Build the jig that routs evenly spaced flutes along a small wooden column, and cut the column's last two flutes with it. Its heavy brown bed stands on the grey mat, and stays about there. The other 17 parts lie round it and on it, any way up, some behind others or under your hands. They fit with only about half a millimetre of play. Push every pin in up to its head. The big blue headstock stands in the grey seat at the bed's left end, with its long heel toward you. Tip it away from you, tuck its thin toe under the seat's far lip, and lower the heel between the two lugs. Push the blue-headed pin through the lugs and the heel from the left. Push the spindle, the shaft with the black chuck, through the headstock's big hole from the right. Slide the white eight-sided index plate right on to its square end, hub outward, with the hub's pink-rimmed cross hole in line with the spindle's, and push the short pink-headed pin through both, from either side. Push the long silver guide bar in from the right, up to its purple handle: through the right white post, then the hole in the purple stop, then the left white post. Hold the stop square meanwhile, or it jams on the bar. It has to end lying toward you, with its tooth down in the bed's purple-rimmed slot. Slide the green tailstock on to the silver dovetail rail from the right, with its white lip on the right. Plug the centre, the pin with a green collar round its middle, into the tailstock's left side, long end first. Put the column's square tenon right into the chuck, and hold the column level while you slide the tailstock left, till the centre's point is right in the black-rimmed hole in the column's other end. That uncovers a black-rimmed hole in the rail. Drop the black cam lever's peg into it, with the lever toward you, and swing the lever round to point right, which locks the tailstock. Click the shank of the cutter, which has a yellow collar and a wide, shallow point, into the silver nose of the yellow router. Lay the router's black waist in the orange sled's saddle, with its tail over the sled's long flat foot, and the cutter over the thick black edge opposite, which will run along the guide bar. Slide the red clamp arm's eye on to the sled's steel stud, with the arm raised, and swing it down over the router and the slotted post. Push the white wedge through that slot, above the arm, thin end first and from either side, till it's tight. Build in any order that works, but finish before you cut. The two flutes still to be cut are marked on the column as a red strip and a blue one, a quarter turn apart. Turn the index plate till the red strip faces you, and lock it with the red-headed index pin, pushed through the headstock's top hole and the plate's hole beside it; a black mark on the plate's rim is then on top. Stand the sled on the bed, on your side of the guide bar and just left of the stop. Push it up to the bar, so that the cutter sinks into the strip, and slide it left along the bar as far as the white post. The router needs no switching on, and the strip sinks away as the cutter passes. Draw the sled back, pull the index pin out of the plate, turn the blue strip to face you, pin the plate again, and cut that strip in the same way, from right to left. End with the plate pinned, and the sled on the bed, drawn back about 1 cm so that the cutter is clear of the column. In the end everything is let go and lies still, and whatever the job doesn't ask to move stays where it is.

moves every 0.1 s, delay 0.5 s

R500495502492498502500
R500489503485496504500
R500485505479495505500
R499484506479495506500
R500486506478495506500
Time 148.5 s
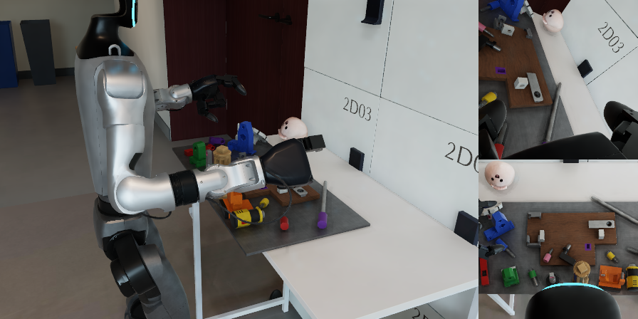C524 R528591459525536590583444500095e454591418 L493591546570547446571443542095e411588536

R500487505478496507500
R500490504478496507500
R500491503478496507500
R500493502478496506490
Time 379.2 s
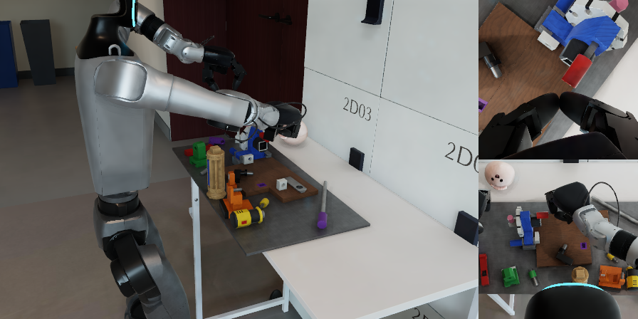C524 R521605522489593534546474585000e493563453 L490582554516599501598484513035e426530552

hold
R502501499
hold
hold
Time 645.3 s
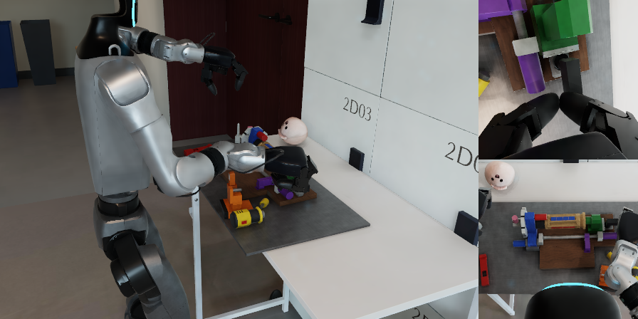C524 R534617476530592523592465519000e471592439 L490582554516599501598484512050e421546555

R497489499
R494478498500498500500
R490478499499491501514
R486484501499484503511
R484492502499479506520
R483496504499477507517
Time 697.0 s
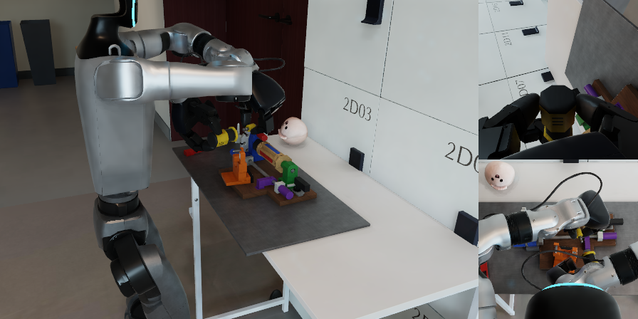C524 R486591482578539451475591534032e496549452 L505590499473591531560541431014e465543534

hold
hold
hold
hold
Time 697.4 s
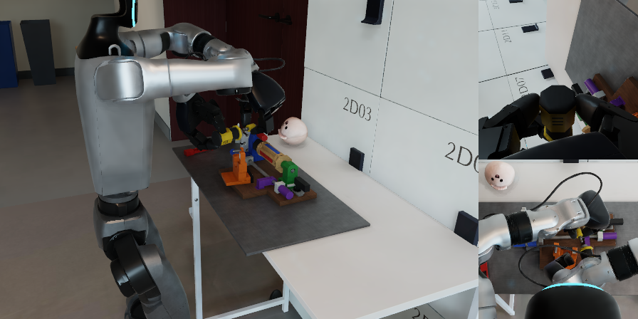C524 R488592485578539451476591534032e495547453 L505590499473591531560541431014e465543534

hold
hold
hold
hold
L498501501501504499490
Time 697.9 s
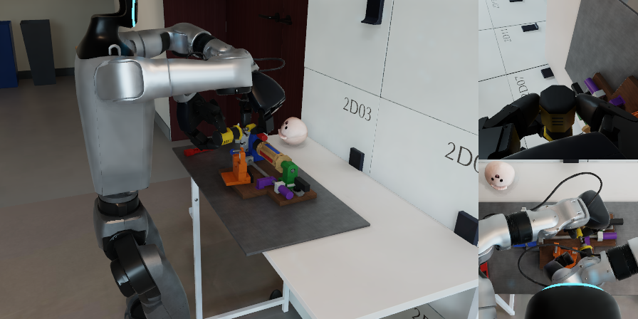C524 R488592485578539451476591534032e495547454 L505590499473591531560541431014e465543534

L497503501502509498490
L497503500502508498490
L498502499502505499490
L498501498
L498500498
L499500498
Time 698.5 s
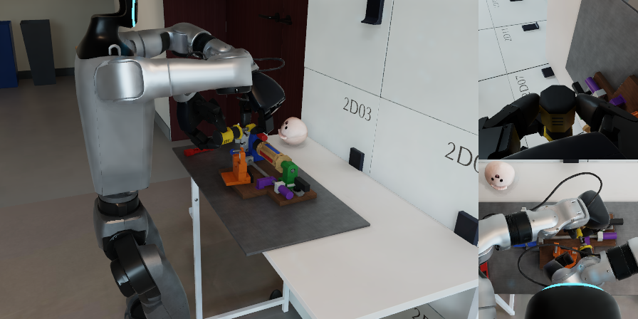C524 R488591485578539452476591534032e495546454 L505590499475591532559541430014e465543534

L500501499
L500501498
L501500498
L501499499
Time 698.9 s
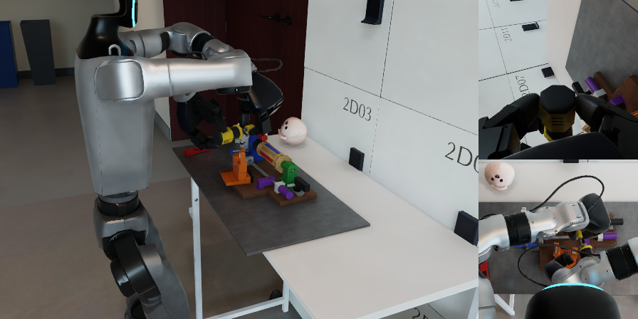C524 R488591485579539452476591534032e495546454 L504591499477591534555541427014e464543534

L500498500
hold
L499499501
L499501500
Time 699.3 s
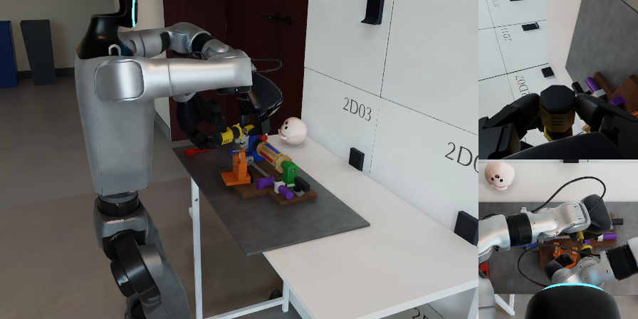C524 R488591485579539452476591533032e495546454 L504591498478591534555541427014e465543534

hold
L500501499
L500501497
L500500497
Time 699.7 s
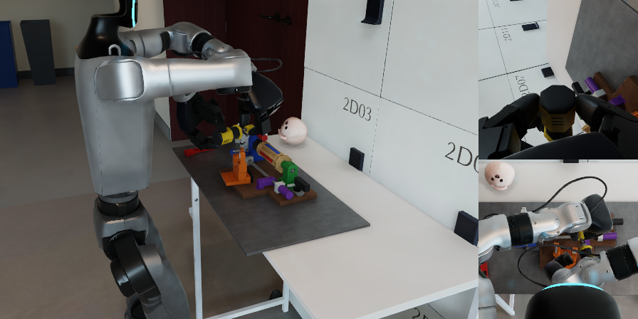C524 R488591485579539452476591533032e495546454 L504590498478591535555541427014e465542534

L501499497
L500498499
L499498499
L499499500
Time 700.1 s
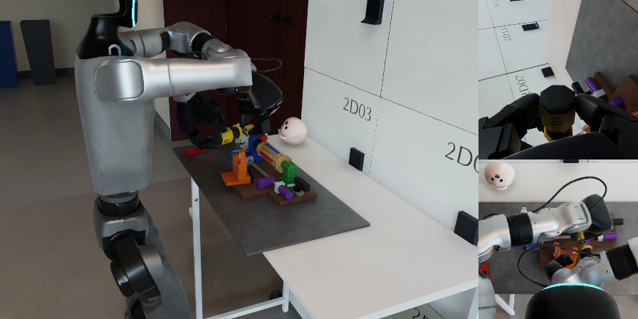C524 R488591485579539452476591533032e495546454 L504590497478591535555541427014e465542533

L498500501
hold
L499501500
L499502498
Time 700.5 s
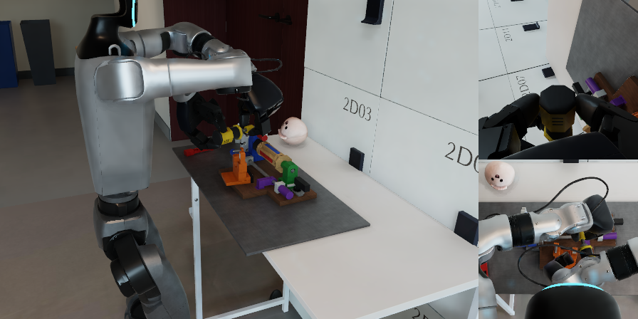C524 R488591485579538451476591533032e495546454 L504590497478591535555541427014e465542533

L500502497
L498502498
L495502499
L495501500
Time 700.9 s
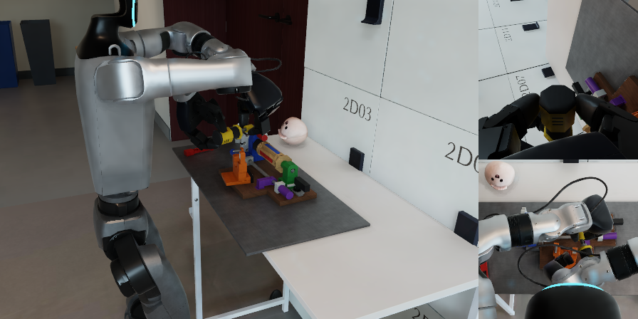C524 R488591485579538452476591533032e495546454 L504590497478591535555541428014e465542533

L497501501
L499501501
hold
hold
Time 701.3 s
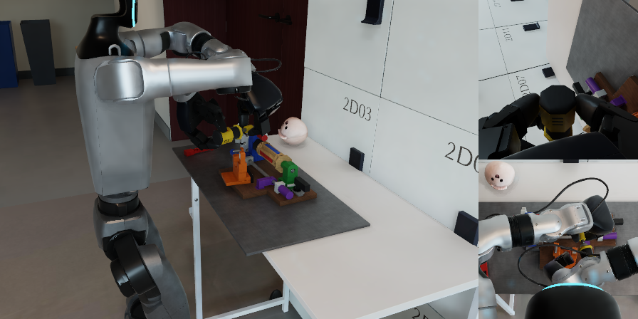C524 R488591485579538451476591533032e495546454 L503590497478591535555541427014e465542533

hold
hold
hold
hold
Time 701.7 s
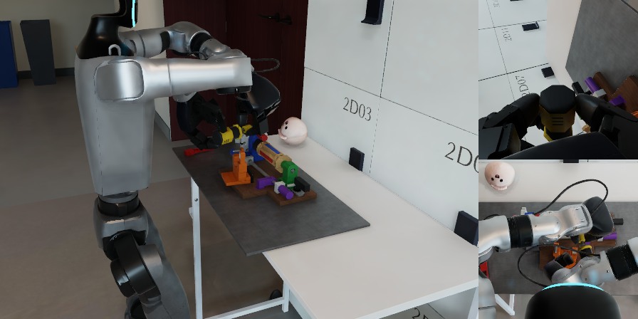C524 R488591485579539452476591534032e495546454 L503590497478591535555541427014e465542534

hold
L499500500500501500490
L498500500500502500490
L497499499501501499490
L497499499502499498490
L497500499501496499490
L497500498500496500490
L497501497499498502490
L496501497497500504490
L496501496498503504490
L496501495498505503490
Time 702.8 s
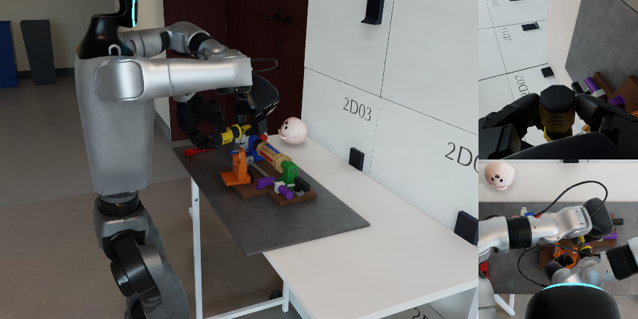C524 R488591485579539452476591534032e495546454 L502590497479591535556541428014e464542534

L496500495500505500490
L495500494501504499490
L495500494501502499490
L494500494500500501490
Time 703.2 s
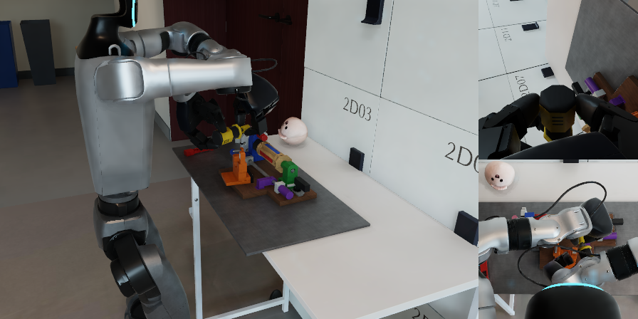C524 R488591485579539452476591533032e495546454 L502590497477591534558540429014e464542534

L495500494
L495500494
L496500494500503501490
L496500494500503501490
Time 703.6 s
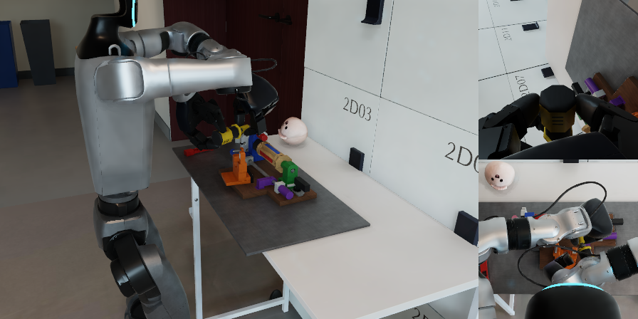C524 R488591485579539452476591533032e495546454 L501590497478591534557540428014e464543534

L496500494500503501490
L496500494499503501490
L496501495499503501490
L496501495499503501490
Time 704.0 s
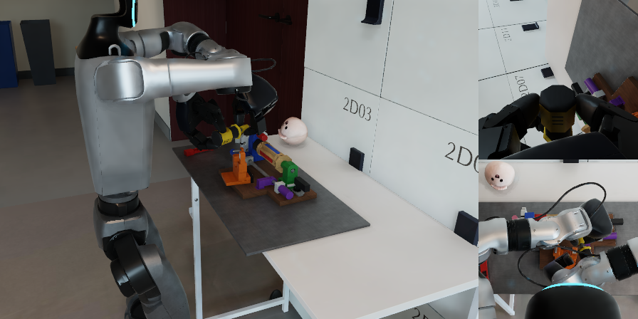C524 R488591485578539452475591533032e495546454 L501590497478591534559540430014e464542534

L496501495499503501490
L497501495499503501490
L497501495499503501490
L497501495499503501490
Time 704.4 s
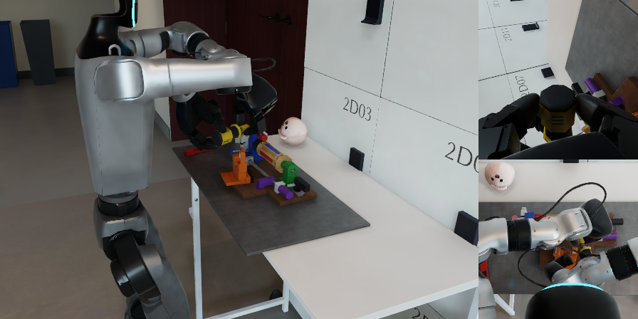C524 R488591485578539452475591533032e495546454 L501590497478591534559540430014e464542534

L497501495499503501490
L497501495499503501490
L497501495499503501490
L497501494500501501490
L497501494500500500490
L497502494500497501490
L497502494499496501490
L498502495498498502490
L499501497497500502490
L499500496499504500490
L499500496502506498490
L499501496502504498490
L498501496501502499490
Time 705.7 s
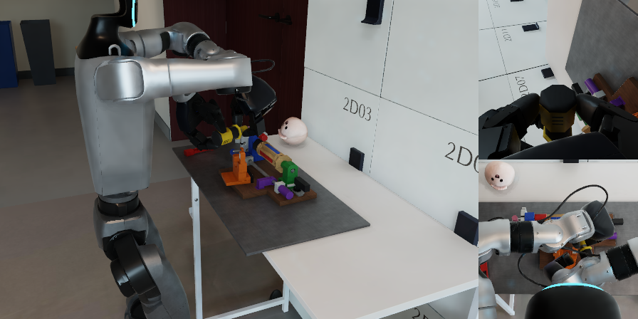C524 R488592485578539451476591533032e495546454 L500590495476591534561541432014e465543533

L498501496
L498501497
L498501496
L498501497
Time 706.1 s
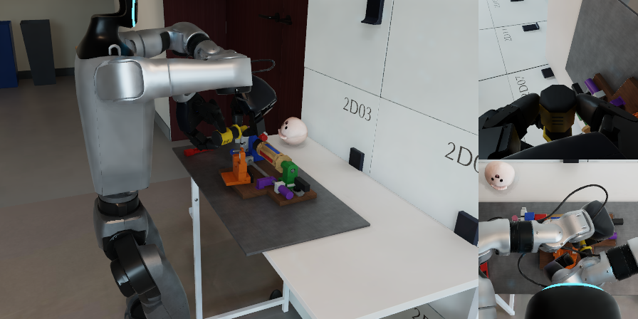C524 R488591485578538451476591533032e495546454 L500590495477591534560541431014e465542534

L499501497
L498501497
L498501497
L498501497
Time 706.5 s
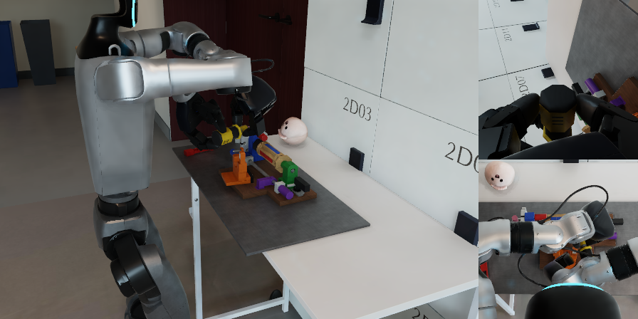C524 R488591485578538451476591533032e495546454 L500590495477591535560541432014e465542533

L499501497
L498501497
L498501497
L499501497
L499501497
L500501499
L502501501
L502501501499502500527
L502501500499501500527
L501501500499500500521
R498501499 L503500502500497499514
R498501499 L504500504500497499510
R498501498 L504500504500497499507
R498501499 L503500504500497499506
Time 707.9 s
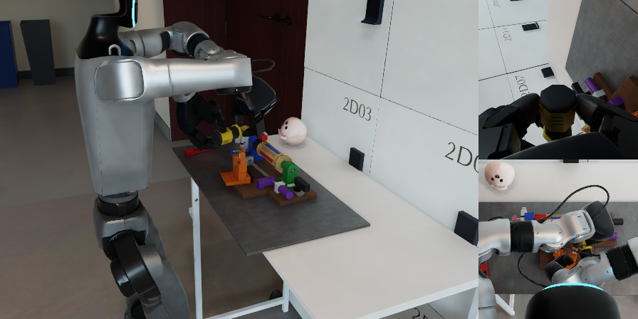C524 R488591485579539452476591534032e495546454 L500590495478591535558541429018e465542533

L503500503500498499505
L502500502500499499505
L509495509500499500505
L516491517500500500505
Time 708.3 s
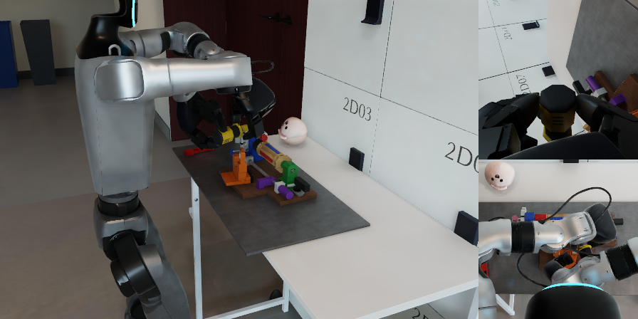C524 R489591485579538452477591534032e495546454 L500590494478591535557541429031e465542533

L513490525499495497505
L506490528497491495505
L497491530495486492505
L491494530495485491505
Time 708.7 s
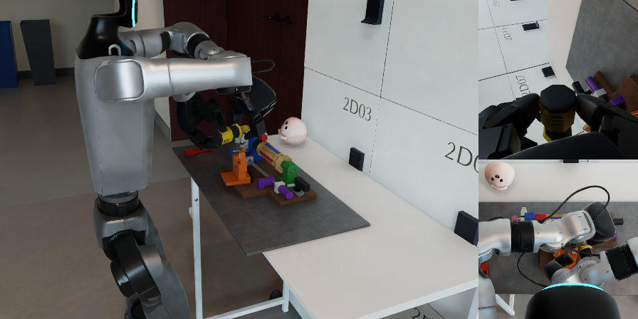C524 R488591485579538452476591534032e495546454 L501590495478591535558541430032e465542534

L489494530495484489505
L489494530495484489505
L490494529495484489505
L491495530495483489500
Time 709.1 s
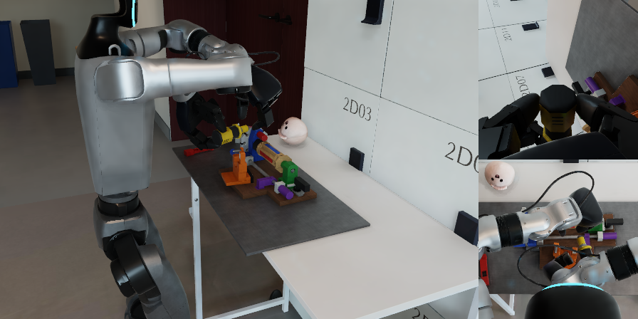C524 R488591485579539452476591534032e495546454 L504588505478592531566538435032e461541538

L491494530495483488505
L491494531495483488500
L491493531495483488505
L491494530495484489500
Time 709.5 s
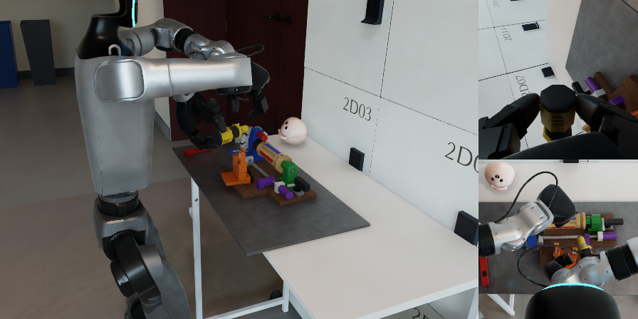C524 R488591485579539452476591534032e495546454 L500586517483596521582526449033e451542547

L490494530494484489505
L490494530494483489500
L494495518496489493500
L496496516497491493500
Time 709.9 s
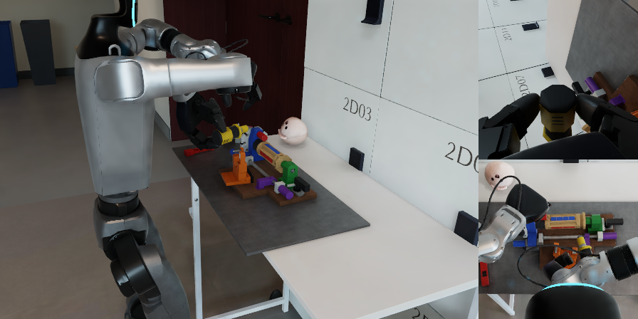C524 R488591485579539452476591534032e495546454 L497585529492599513594512468034e440543552

L496497516497491494500
L494497520497489494500
L497497511497493496500
L497498510498495496500
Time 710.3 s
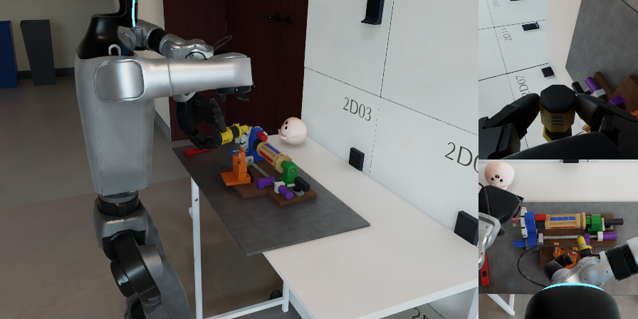C524 R488591485579539452476591534032e495546454 L493584541502600506599499488034e431543555

L497499509498495496500
L496499511498494497500
L497499509498495497500
L498499509499495497500
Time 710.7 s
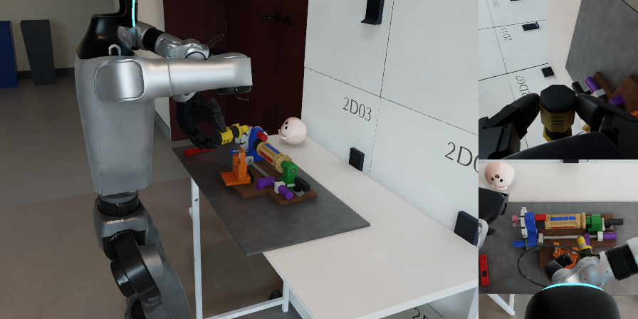C524 R488591485579539452476591534032e495546454 L492583547508600504600492499034e426543555

L498499508499496497500
L498499508499496498500
L497499508499496498500
L498500504
